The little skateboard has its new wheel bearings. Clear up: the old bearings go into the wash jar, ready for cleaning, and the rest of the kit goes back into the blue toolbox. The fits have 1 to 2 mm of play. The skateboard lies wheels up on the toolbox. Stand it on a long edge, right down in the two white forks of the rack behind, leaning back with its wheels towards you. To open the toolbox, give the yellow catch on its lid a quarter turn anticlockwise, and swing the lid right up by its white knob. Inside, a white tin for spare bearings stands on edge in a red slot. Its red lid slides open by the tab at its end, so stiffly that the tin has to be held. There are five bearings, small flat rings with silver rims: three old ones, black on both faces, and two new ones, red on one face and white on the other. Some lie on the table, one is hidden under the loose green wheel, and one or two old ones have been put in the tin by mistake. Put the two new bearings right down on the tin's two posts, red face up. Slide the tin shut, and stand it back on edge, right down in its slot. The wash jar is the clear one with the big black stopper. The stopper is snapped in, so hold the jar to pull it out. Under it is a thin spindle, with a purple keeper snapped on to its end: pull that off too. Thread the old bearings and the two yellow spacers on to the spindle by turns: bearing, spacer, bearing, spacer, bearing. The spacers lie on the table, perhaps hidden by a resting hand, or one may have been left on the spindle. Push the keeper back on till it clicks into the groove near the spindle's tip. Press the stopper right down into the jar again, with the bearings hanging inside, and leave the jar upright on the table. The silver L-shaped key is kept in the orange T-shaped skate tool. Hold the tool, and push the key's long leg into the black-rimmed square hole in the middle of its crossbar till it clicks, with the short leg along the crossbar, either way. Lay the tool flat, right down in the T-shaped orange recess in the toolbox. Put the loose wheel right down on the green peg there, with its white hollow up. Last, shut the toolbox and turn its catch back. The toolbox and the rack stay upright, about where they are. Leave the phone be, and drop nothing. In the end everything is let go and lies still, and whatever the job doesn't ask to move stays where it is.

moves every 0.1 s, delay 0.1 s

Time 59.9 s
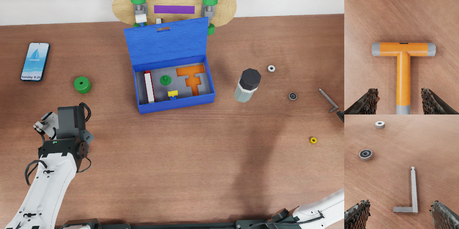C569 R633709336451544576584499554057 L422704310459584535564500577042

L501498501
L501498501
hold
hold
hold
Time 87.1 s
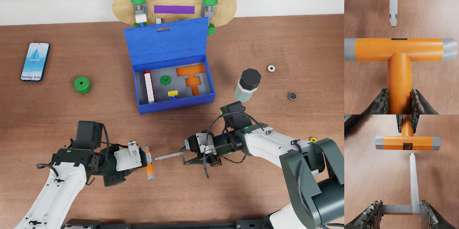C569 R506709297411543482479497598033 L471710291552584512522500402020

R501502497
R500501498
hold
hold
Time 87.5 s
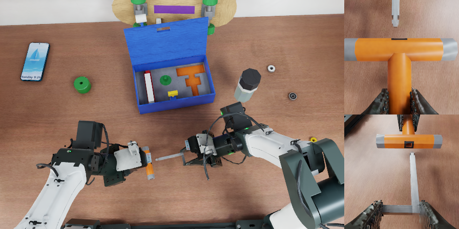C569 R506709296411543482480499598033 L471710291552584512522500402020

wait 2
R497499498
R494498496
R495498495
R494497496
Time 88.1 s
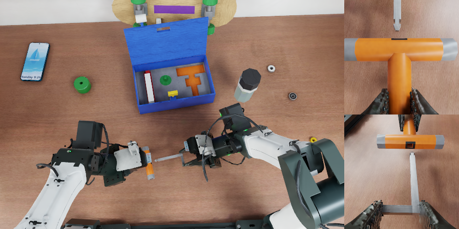C569 R505710295412543481479499598033 L471710291552584512522500402020

R493496498
R491495498
R491495498
R494494499
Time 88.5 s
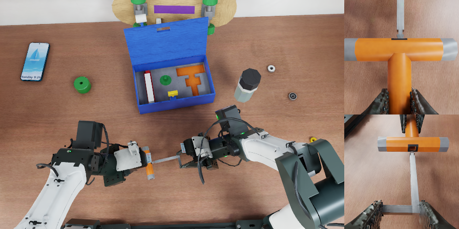C569 R503710294412543482479499598033 L471710291552585512522500402020

R496494500
R496493500 L502499499
R496493500 L502499499
R497493500 L502499499
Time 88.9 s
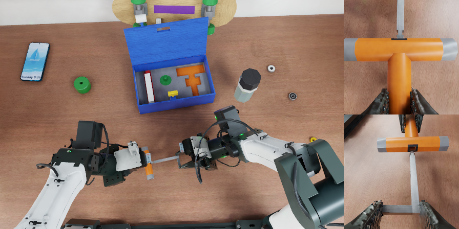C569 R503710294412543482480501598033 L470710291551585512522500402020

R497493500503499502490 L502499499
R497493500 L502499499
R497494500 L502500499
R498495499 L502500499
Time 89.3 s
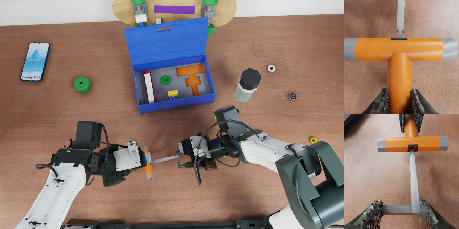C569 R503710294412544483480500598033 L470710291551585512522501403020

R498495499 L502500499
R498495499 L502500499
R498495499 L502500499
R498496499 L502500499
R502496500 L502500499
R506496501 L502500499
R508496502 L502500499
R507497503
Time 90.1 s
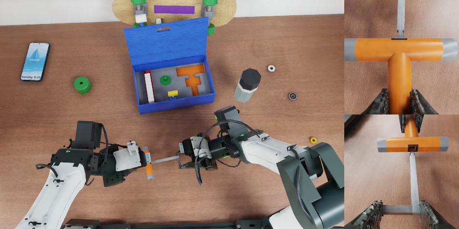C569 R504710293412544481480501598033 L471709290554583512522499402020

R507497506 L498502500
R508497508 L496504501500500504490
R510497511 L495504501500500504490
R510498513503501501490 L495504501500500504490
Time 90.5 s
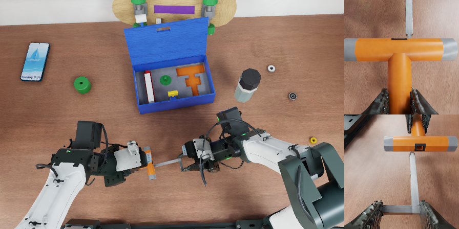C569 R505709292412542479478502597033 L472709290556582511521499402020

R508500512503502500490 L495504501500500504490
R506501511503502500490 L496503501500500504490
R505502510 L497502501
R505502510 L498501501
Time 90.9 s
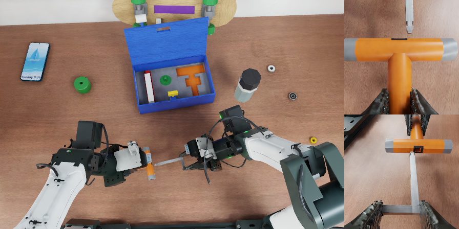C569 R506708293411541479477500597033 L471710290553584511521499402020

R505503510
R505503510
R503503508
R502503505
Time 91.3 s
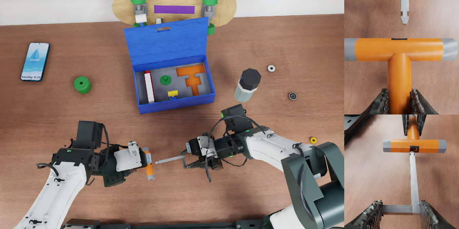C569 R507708295411541481479498598033 L471710290552585511522499402020

R502504502
R502505501
R501504500
R500503500
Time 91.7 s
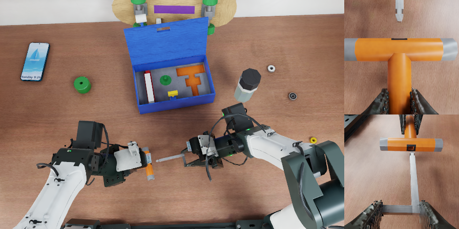C569 R507709295411542482479498598033 L471710290552585511521499402020

hold
hold
hold
hold
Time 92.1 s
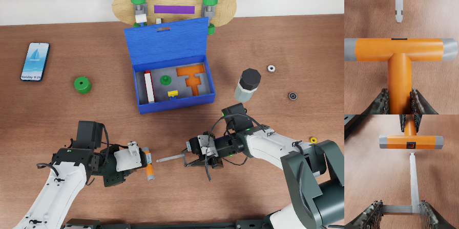C569 R507709295411542482479498598033 L471710291552585511521500402020

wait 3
R496500499
R492500499
R494501498
R493502494497499499490
R492502493497499499490
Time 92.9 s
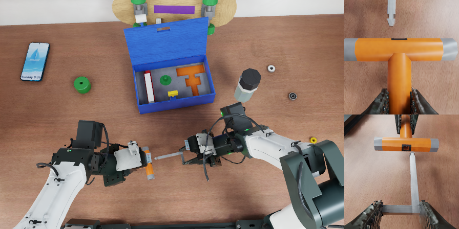C569 R505708297411542483480496598033 L471710291552585511521500402020

R493502493
R494502493497500499490
R493503493497500498490
R495503491497500498490
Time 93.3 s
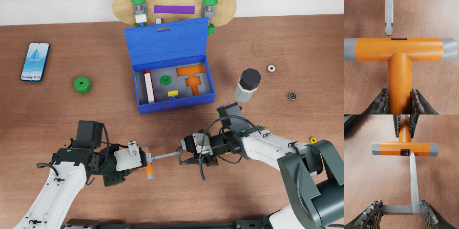C569 R503708297411542483480496598033 L471710291552585511521500402020

R498504491497500498490
R499503491 L502499500
R499503491 L502499500
R500502491 L502499500
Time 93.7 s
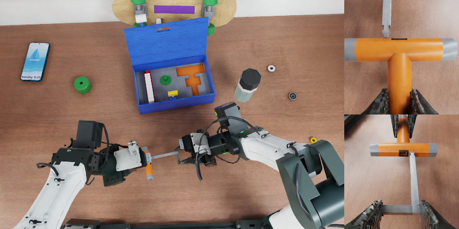C569 R502708297411543484481497598033 L470710291551585511522500402020

R500502491 L502498500
R499502491 L502498500
R499500493 L502498501
R499498495 L502498501
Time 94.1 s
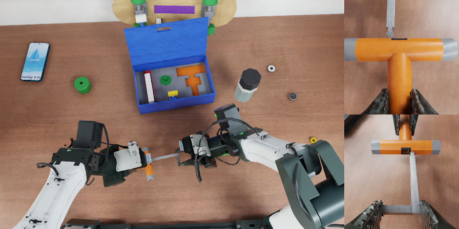C569 R503710296412544483481499598033 L470710290551585510522499402020

R499497497 L502498501
R499497497 L502498501
R499497497 L502498501
R499497498 L502498501
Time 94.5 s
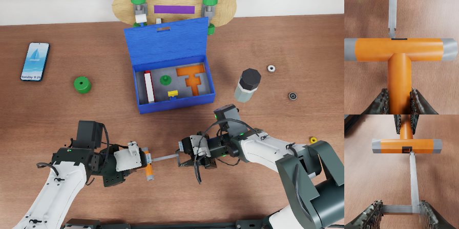C569 R503710295412544483481499598033 L471710290551585510522499402020

R499497498 L501498501
R499497498 L501499501
R499497498 L501499501
R500497497 L501499501
R501497495 L501499501
R501497494
R502497494
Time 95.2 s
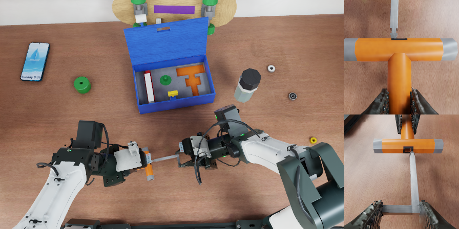C569 R503709295412544483481499598033 L471710290552585510521499402020

R501497496
R502500499 L498501500
R500502500 L495503500500499503490
R498503501 L495503501500498504490
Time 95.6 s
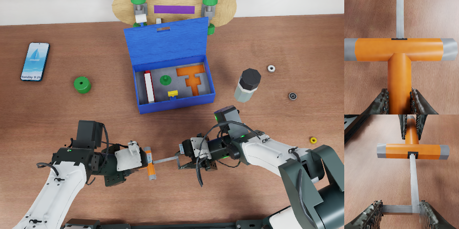C569 R502708293411542482479498598033 L472709290555583510520499402020

R499503501 L495503501500498504490
R501503501 L494503500500498504490
R502503501 L494503501500498503490
R502504501 L495503501500498503490
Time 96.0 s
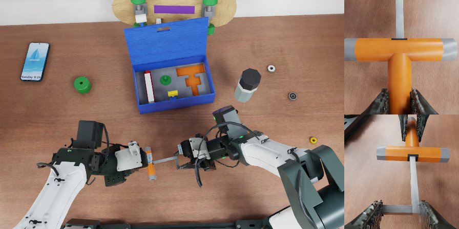C569 R502708293411542482479497598033 L472709290555583511520499402020

R502504501 L495503500500499503490
R502504501 L496503500500499503490
R502504501 L496503500
R502503501 L497503499
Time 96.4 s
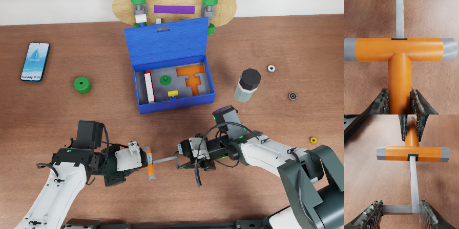C569 R501708293411542482479497598033 L472709290554583511520500402020

R502503500 L498503499
R502503500 L498502499
R502502500 L499502499
R502502500 L499502499
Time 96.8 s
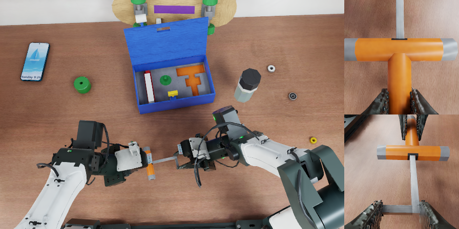C569 R502708293411543482479498598033 L472709290553584511520500402020

R502502500
R502502500
hold
hold
hold
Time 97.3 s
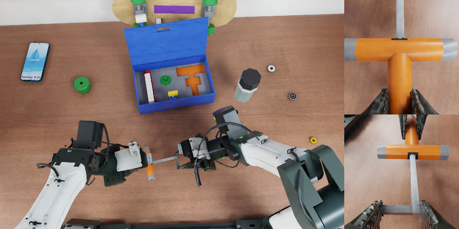C569 R502709293411543482480498598033 L471710290553584511520500402020

hold
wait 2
R492501499501501501490 L505497498499501496490
R485502498502503501490 L509494497499502493490
R479500496499503500490 L511493497499502492490
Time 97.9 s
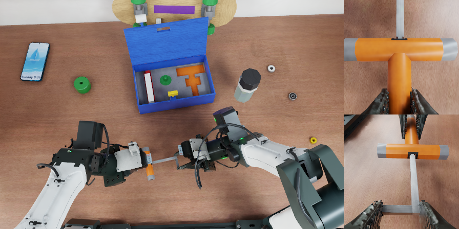C569 R501709293410541484480494598033 L471710290552585511521500402020

R475498495496502499490 L513492496500503492490
R474497495496501499490 L513491497500503491490
R474496494496501499490 L514491496500504491490
R474496494497501500490 L515490496500504491490
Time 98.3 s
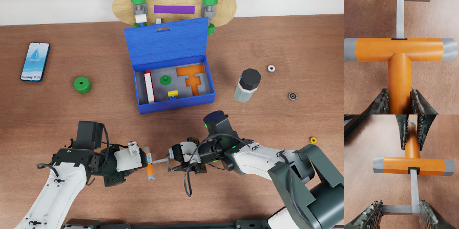C569 R493709291410541484480494598033 L472709290554584511521500402020

R475495495497501500490 L515490497500504491490
R479495496497501500490 L514490498501504491490
R484493496497500501490 L517487498501504489490
R486491496498498502490 L519485498501505487490
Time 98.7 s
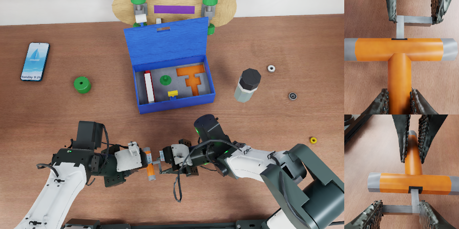C569 R489709290410541484480495598033 L472709290554583511521499402020

R487490495499497502490 L522483498502505486490
R488490495500497503490 L521483498502505486490
R485487493500495504490 L525480498502506483490
R484485491500493505490 L529476499503507480490
